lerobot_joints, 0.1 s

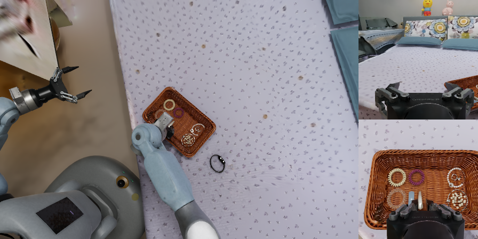R joints 28 67 -73 96 150 -12 71, 519 -11 59, 33 1 -94, 4 -100 1, 18. L joints 95 -60 -71 -134 -41 35 23, 419 325 248, 92 -27 -29, -29 -96 0, 104. Camera 453 -126 1166, 10 9 -99, 68 -73 0
{"right_j1.pos": 27.9, "right_j2.pos": 66.8, "right_j3.pos": -73.5, "right_j4.pos": 95.9, "right_j5.pos": 149.5, "right_j6.pos": -11.8, "right_j7.pos": 70.6, "right_grip.pos": 18, "left_j1.pos": 95.1, "left_j2.pos": -60.0, "left_j3.pos": -71.2, "left_j4.pos": -134.4, "left_j5.pos": -41.2, "left_j6.pos": 34.6, "left_j7.pos": 22.8, "left_grip.pos": 100}

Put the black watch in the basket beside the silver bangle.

{"right_j1.pos": 31.3, "right_j2.pos": 62.4, "right_j3.pos": -72.3, "right_j4.pos": 99.8, "right_j5.pos": 150.2, "right_j6.pos": -17.0, "right_j7.pos": 70.2, "right_grip.pos": 18, "left_j1.pos": 95.1, "left_j2.pos": -60.0, "left_j3.pos": -71.2, "left_j4.pos": -134.4, "left_j5.pos": -41.2, "left_j6.pos": 34.6, "left_j7.pos": 22.8, "left_grip.pos": 100}
